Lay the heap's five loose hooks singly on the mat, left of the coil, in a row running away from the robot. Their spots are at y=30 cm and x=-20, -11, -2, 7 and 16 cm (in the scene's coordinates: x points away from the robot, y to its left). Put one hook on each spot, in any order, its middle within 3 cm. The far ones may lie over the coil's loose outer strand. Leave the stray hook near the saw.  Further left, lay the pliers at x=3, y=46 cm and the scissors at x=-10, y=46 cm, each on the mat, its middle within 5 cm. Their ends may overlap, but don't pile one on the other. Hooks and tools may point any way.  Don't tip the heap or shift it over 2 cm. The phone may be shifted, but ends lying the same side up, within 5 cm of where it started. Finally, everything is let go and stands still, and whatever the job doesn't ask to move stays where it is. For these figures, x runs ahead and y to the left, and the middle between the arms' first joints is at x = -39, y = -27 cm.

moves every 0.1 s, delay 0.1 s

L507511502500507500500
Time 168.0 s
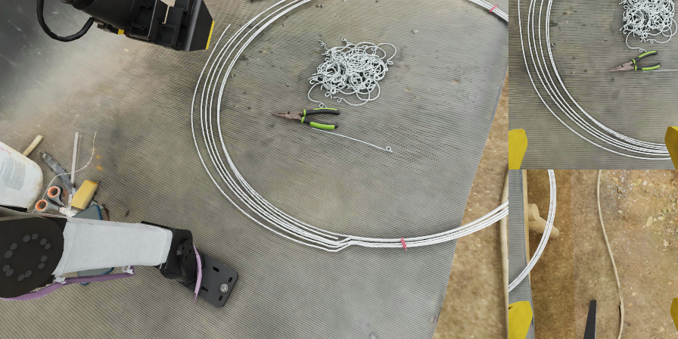C560 R604569257522589540586501450095 L457566341522587545588502453095

L515523504500515500500
L522533506500522499492
L527532507502526498492
L530528509504529496491
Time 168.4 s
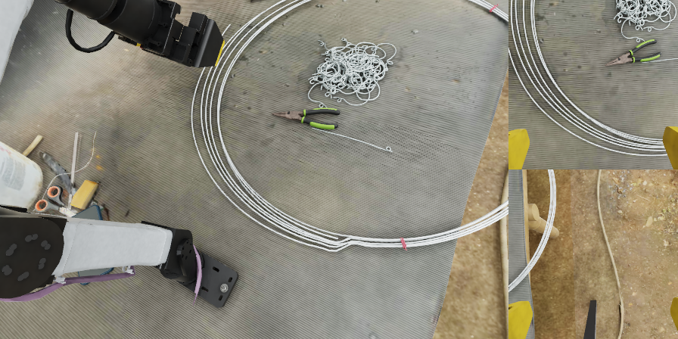C560 R604569257522589540586501450095 L459576342525589538583501444090

L532528509505530496495
L532530510504530496493
L533532510503531496495
L532533510503531496493
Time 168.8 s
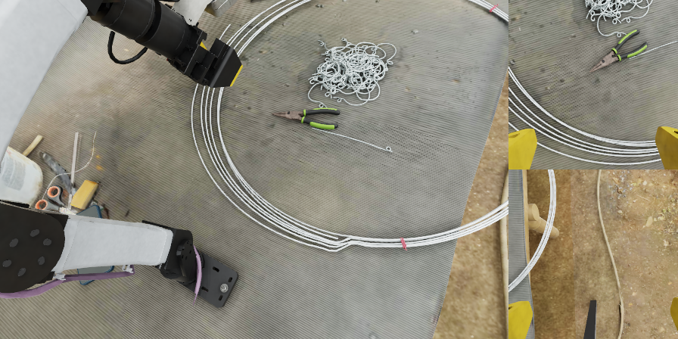C560 R604569257522589540586501450095 L466587344535589530566500425080

L532533509503531496500
L532533507503531495493
L532532506503531495500
L532533506503531495494
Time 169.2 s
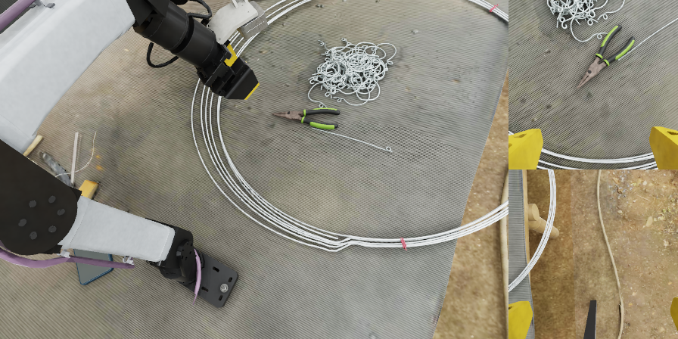C560 R604569257522589540586501450095 L475600347543588518541499409071

L532533505502531495500
L531534504502531495493
L530535503501530495495
L529533502501530495493
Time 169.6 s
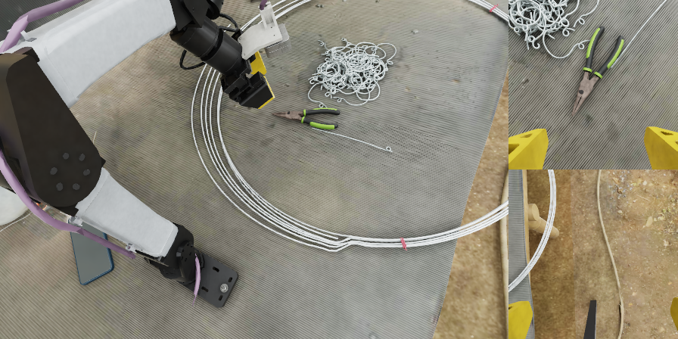C560 R604569257522589540586501450095 L482611350547588507517498402065

L529531503501530495495
L526526503502529494493
L523520503502527493500
L517512500501521494500
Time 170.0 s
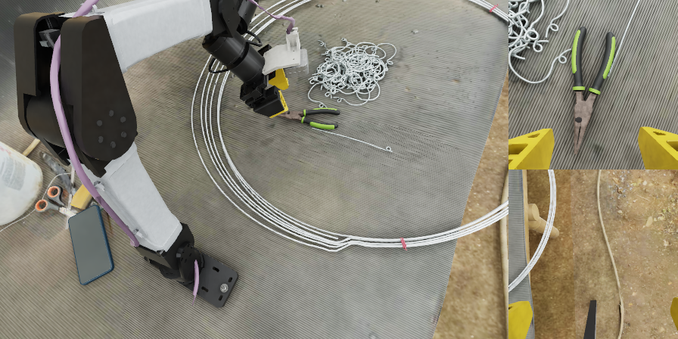C560 R604569257522589540586501450095 L489624351547588493491497400057

L514509499500514495500
L512508497499509495500
L511508496498505495500
L510506496498504496500
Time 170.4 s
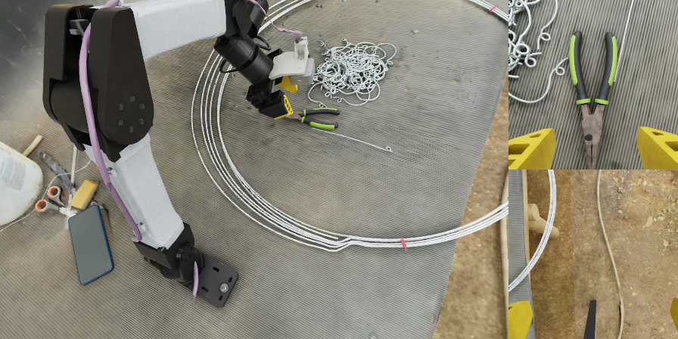C560 R604569257522589540586501450095 L492629353548587490478501402056

L508507495497503496500
L506509493496503497500
L505511492496502497500
L504513490495502498500
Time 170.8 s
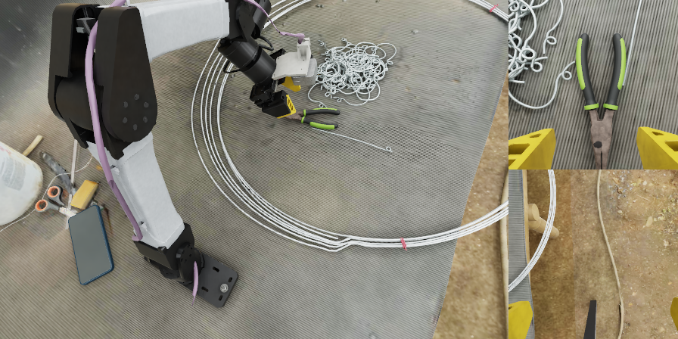C560 R604569257522589540586501450095 L493630354549587491477503403056

L504513490495502498500
L505510491495502497500
L504508491495502497500
L504505490495502498500
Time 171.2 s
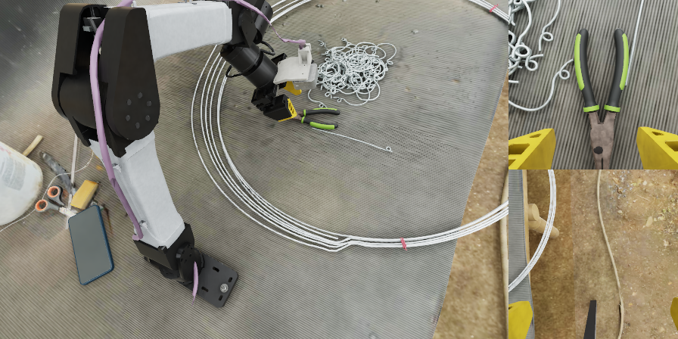C560 R604569257522589540586501450095 L493633354549587491477503403056

L504504490495502498500
L504503490495502498500
L503503490495502498500
L503503490495502498500
L503504490495502498500
L503504490495502498500
L503504489494502498500
L503504489494502498500
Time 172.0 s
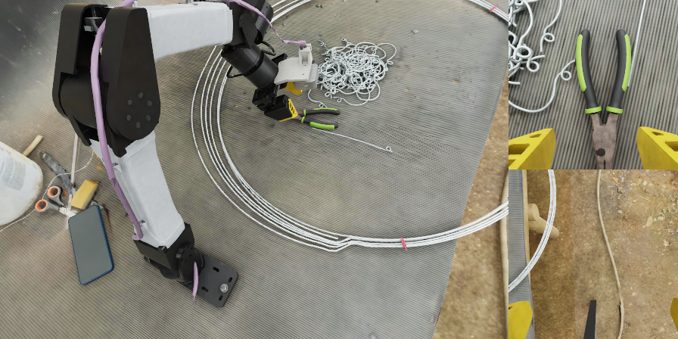C560 R604569257522589540586501450095 L493633354549587492477504403056

L503503489494502498500
L502503489494502498500
L502503489494502498500
L503503489494502498500
L506509487494501498500
L509515485494501498500
L510522484494501498500
L509525486494501498500
L507526490495500498500
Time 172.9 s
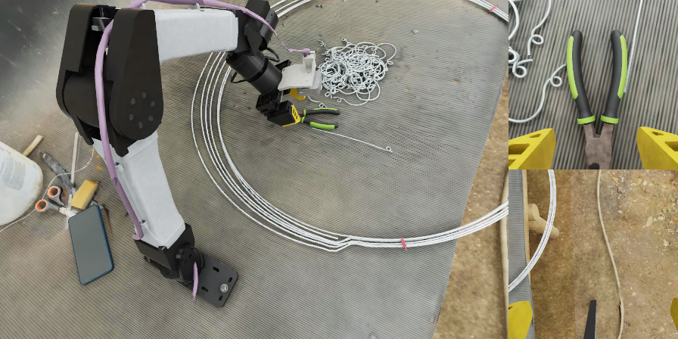C560 R604569257522589540586501450095 L495637352549587490476503403056

L505525493496500498500
L504517494496500498500
L504510494496500498500
L503506493495500498460
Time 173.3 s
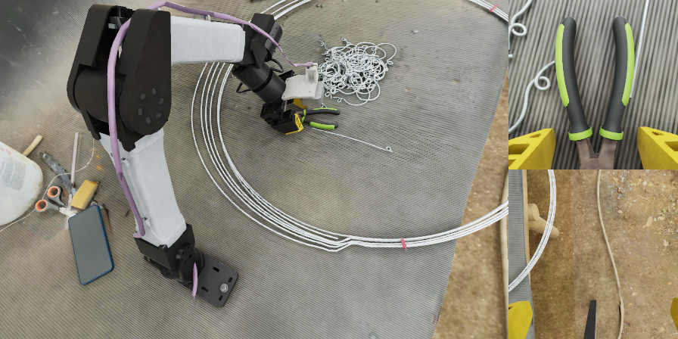C560 R604569257522589540586501450095 L495643352549587491476503403056

L502506491495501498460
L501506490494501499462
L501506491495501499467
L501506491495500499467
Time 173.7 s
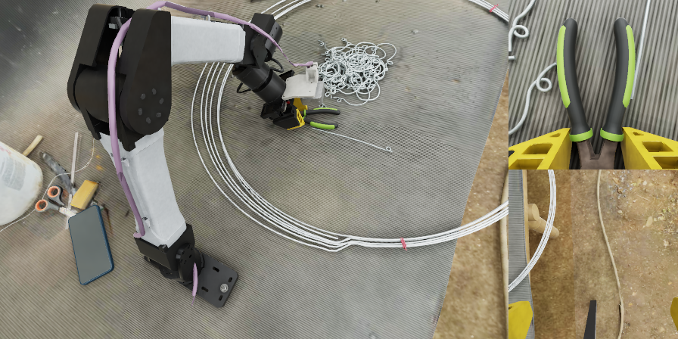C560 R604569257522589540586501450095 L496643352550586490476503403033

L501506491495500499467
L501495492495501499490
L501483493495501499490
L501467495495501499490
L502452497496501499490
L503441499497501498490
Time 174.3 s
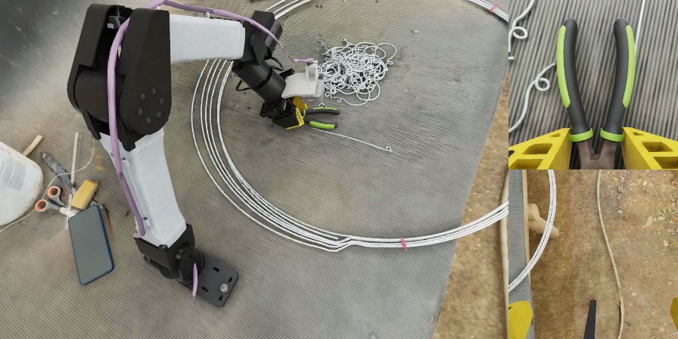C560 R604569257522589540586501450095 L496641352549587488476500403033

L502436497498501498490
L500450494497501498490
L499467490497501498490
L498482488496501499490
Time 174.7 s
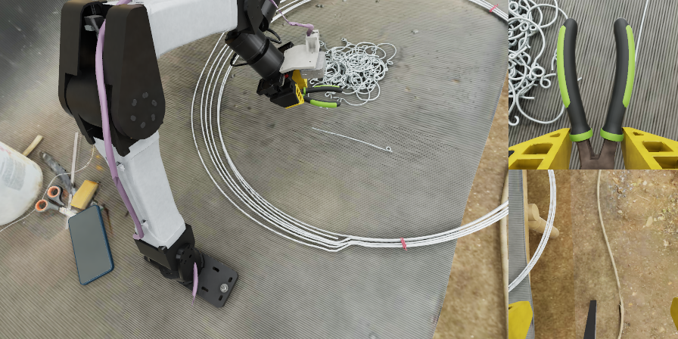C560 R604569257522589540586501450095 L497627355549586490476502403033

L499487489496501498490
L500487492497501498490
L501487493498501497490
L501486494499501497490
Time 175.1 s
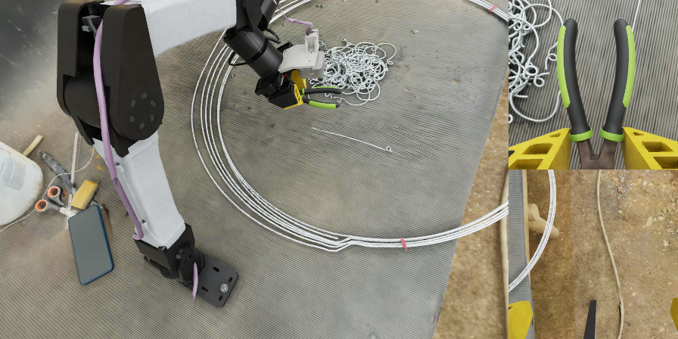C560 R604569257522589540586501450095 L496627353548587488476499403033

L502486495499501497490
L502486494499501497490
L502486494499501497490
L502486495499501497490
L502486495499501497490
L502486495499501497490
L502486495499501497490
L489487503499494497490
L477487512500487497490
L477488513500487497490
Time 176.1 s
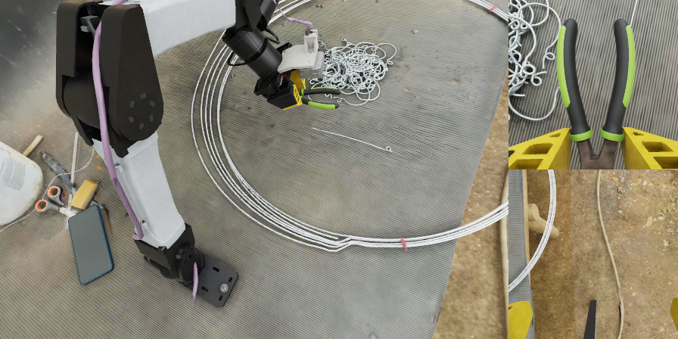C560 R604569257522589540586501450095 L495626353548587488478499403033

L472493517499483497490
L471498518499481498490
L475500515498483498490
L471498519499481498490
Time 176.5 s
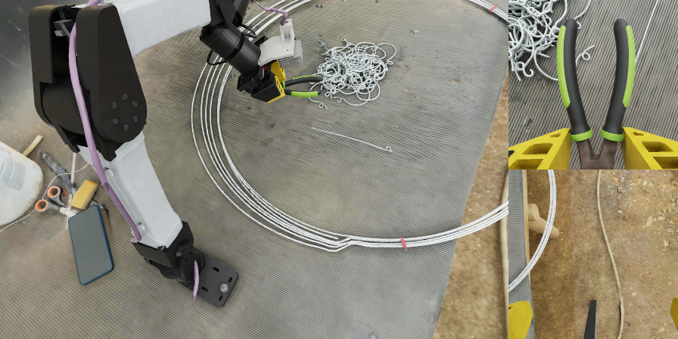C560 R604569257522589540586501450095 L485624359550586496494499400033

L469497522500480498490
L474497518501483498490
L470498520501481499490
L469498522501480499490
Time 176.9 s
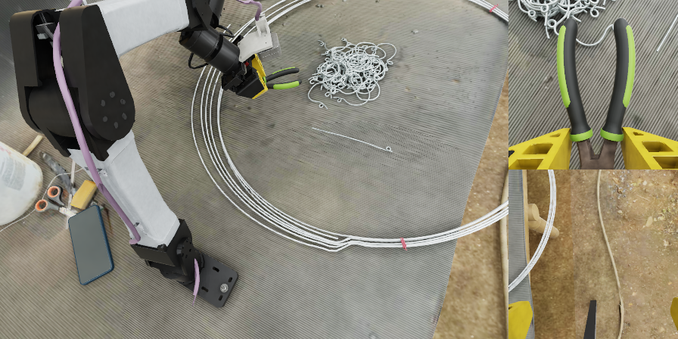C560 R604569257522589540586501450095 L476624364551586504512498401033

L473498520501482499490
L469498523501481499490
L466499524502479500490
L472499520502482500490
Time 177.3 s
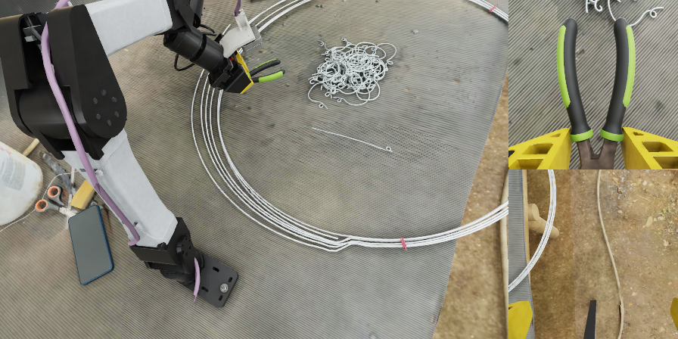C560 R604569257522589540586501450095 L467624370550586513530497405033

L468499522502481500490
L466499524501479500490
L471498522501482500490
L467499525502480500490
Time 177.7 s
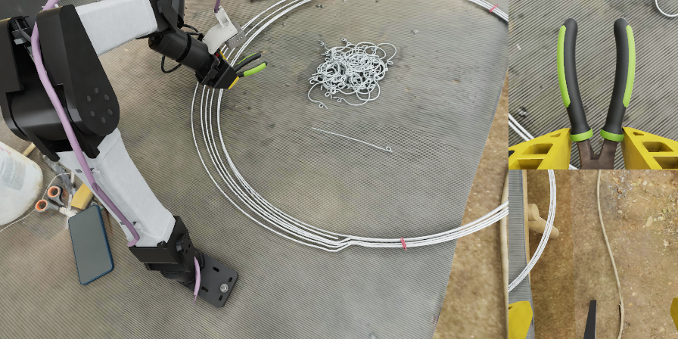C560 R604569257522589540586501450095 L458624376546586522547497412033

L465499529502479500490
L470499527503482500490
L466499531503480500490
L464502532502479500490
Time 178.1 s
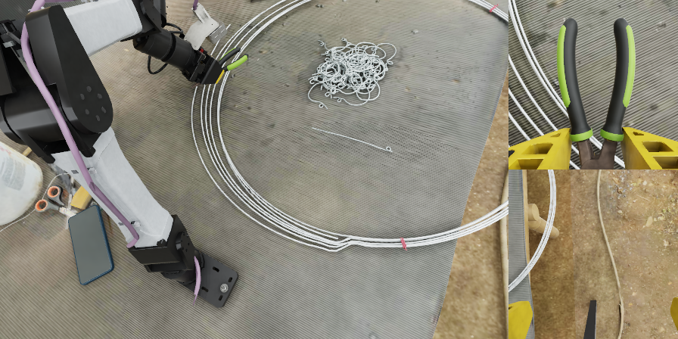C560 R604569257522589540586501450095 L448623380541586530562498422033

L469503529502481500490
L464504531502480501490
L462503532502478501490
L467502530502481500490
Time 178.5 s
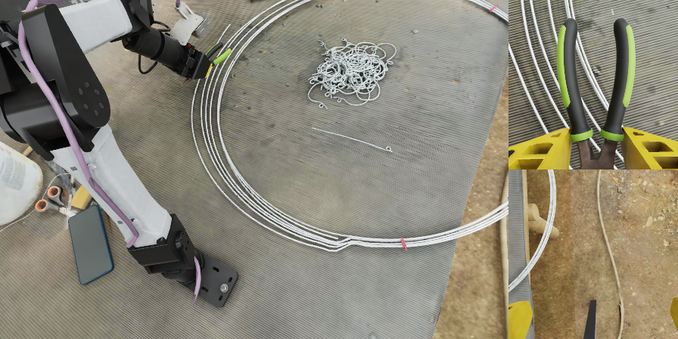C560 R604569257522589540586501450095 L439624386535586536575498434033

L463503531502479501490
L461503532502478501490
L466503529502481501490
L462503530503479501490
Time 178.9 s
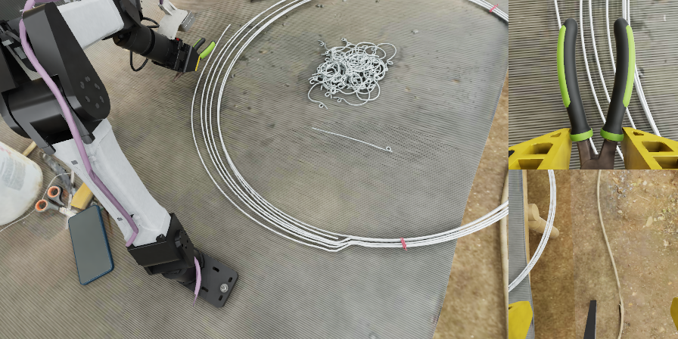C560 R604569257522589540586501450095 L430624393527587542586498449033

L459503531503478501490
L464502529503481501490
L460502531503479501490
L458502531503477501490
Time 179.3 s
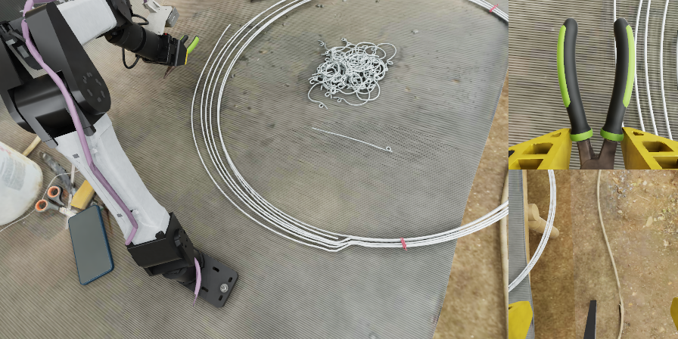C560 R604569257522589540586501450095 L420625399519587546594498465033

L463502528503480501490
L460503527502478502490
L457504528501477502490
L462504526502480502490
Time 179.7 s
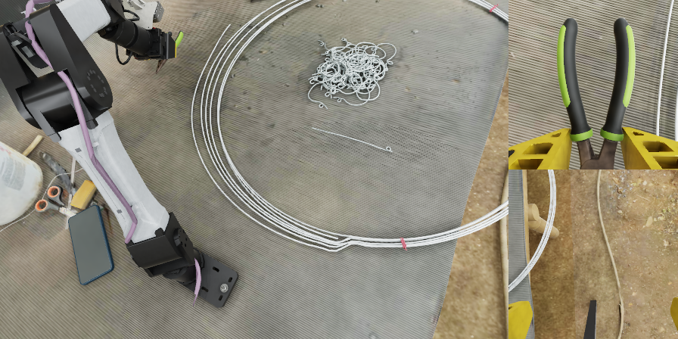C560 R604569257522589540586501450095 L411624406510587549598498483033

L459507525501477501490
L456510523500475501490
L453517527501474501490
L452523525501474502490
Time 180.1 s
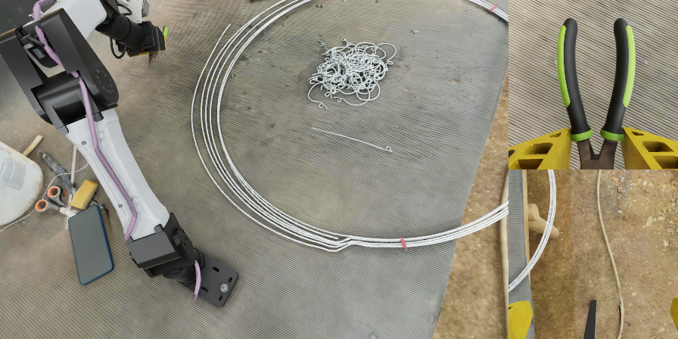C560 R604569257522589540586501450095 L401625413500586551600499502033

L464521515500481501490
L470528512500487502490
L476529511500492502490
L478526513502495502490
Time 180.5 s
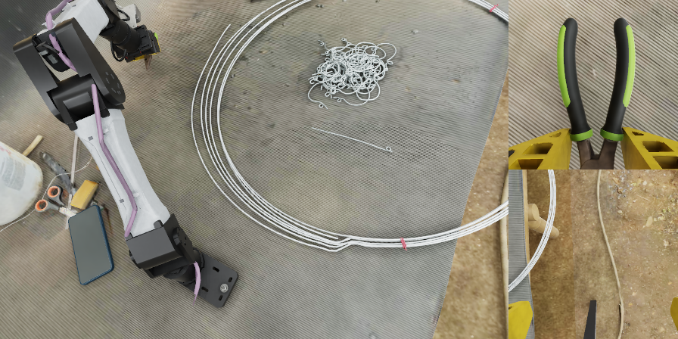C560 R604569257522589540586501450095 L393633417493588548598499518033

L480526513503496502490
L483523511504496503490
L485515511505497503490
L487516510504497503490
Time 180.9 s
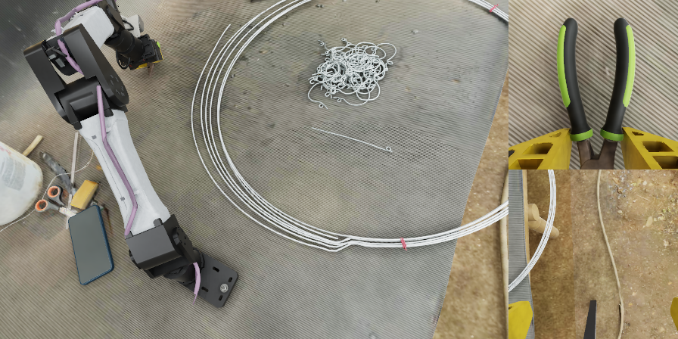C560 R604569257522589540586501450095 L390639418492588547598498519033

L489520507503497503490
L490524505502497502490
L490526504501497502490
L490521505502497502490
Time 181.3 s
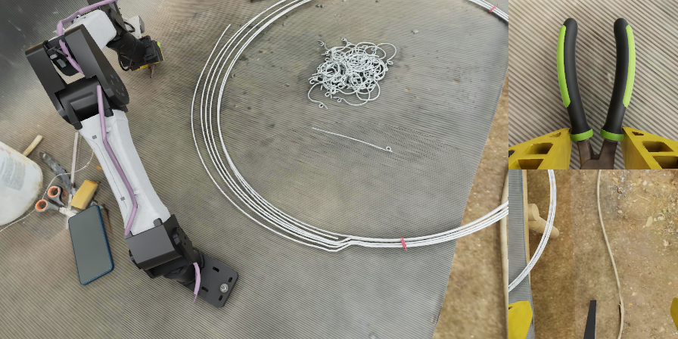C560 R604569257522589540586501450095 L390641419492587548598499519033

L489516505502497502490
L490513505502497502523
L490511505502497502523
L489511505502497502521
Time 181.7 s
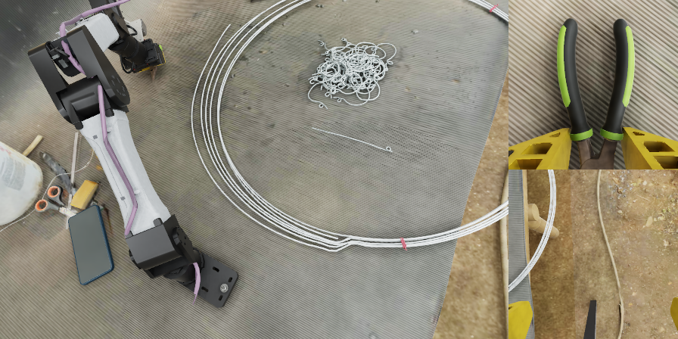C560 R604569257522589540586501450095 L390642419492587549598499519044

L490512503501497502500
L491513502500497502500
L491513501500497502500
L491508501500497502500
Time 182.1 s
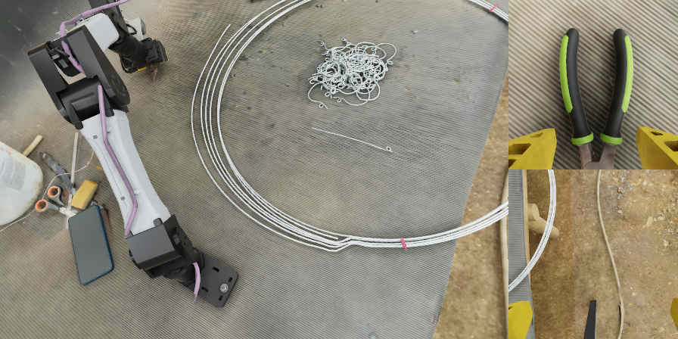C560 R604569257522589540586501450095 L390642420491586550598499519055

L491503501500497502500
L491504501500497502500
L491504501500497502500
L491504501500497502500
L491504501500497502500
L491504501500497502500
L491504501500497502500
L491504501500497501500
L492504501
L493506501
L495508499
L496510499
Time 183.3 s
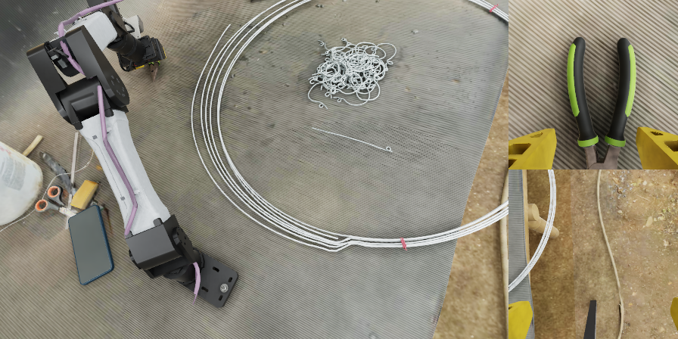C560 R604569257522589540586501450095 L389640421490585551598499520055

L497511498
L496511498
L496496498
L496481498
L505464495499500501500
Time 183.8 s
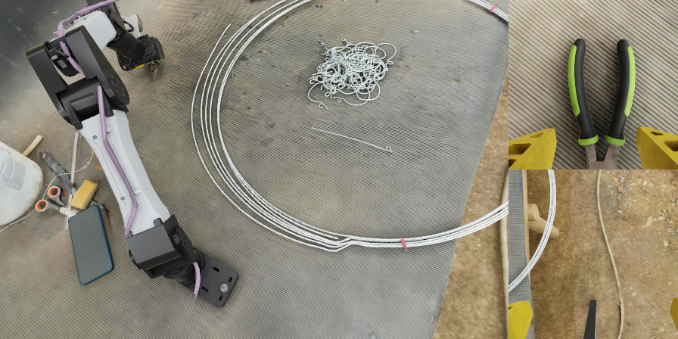C560 R604569257522589540586501450095 L389638421490586551598499520055

L514454490499501501500
L528466481498503500496
L537471479500505500500
L547480479502508500500
